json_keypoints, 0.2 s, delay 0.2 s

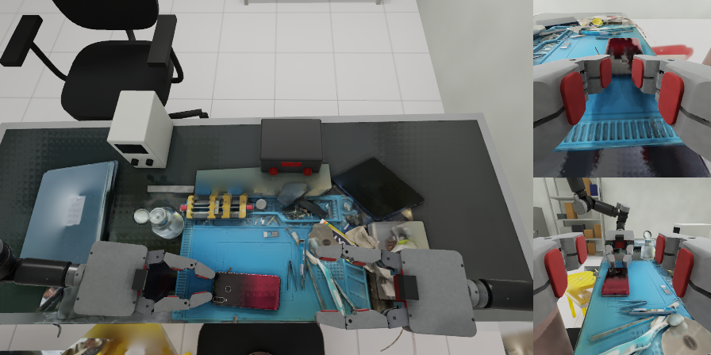R 305 -140 149, 6 100 -1, 100 -6 -3, 95. L 306 96 21, -6 -95 -31, -100 7 -3, 33. Base. Camera 278 -53 732, 39 2 -92, 0 -100 -2
{"right": {"points": [298.4, -259.8, 150.0, 247.5, -136.7, 150.7, 362.8, -143.2, 146.8]}, "left": {"points": [312.7, 209.6, 57.4, 279.4, 97.4, 19.7, 332.5, 93.7, 21.4]}, "base": [0.0, 0.0, 0.000]}

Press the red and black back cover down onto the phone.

{"right": {"points": [298.3, -259.9, 149.9, 247.5, -136.8, 150.5, 362.6, -143.3, 146.5]}, "left": {"points": [311.5, 202.4, 57.7, 278.3, 90.3, 20.1, 331.3, 86.6, 21.8]}}
